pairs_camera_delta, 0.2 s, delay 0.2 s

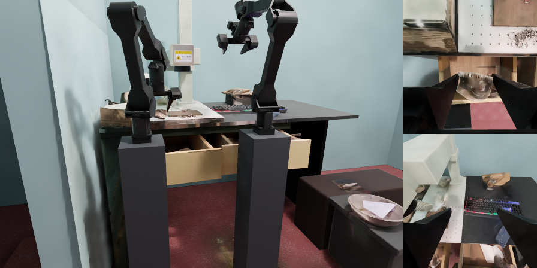R 150 -390 1155, -19 39 90, 97 -6 24, 86. L -180 -101 1022, -4 84 54, 97 -9 22, 61. Camera 237, 0 -96 -27

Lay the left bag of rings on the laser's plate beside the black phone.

R: position x=+0 y=+0 z=+0 | L: position x=-5 y=-5 z=+16 rotation rx=-0.1 ry=+5.6 rz=+3.2 grip=-6
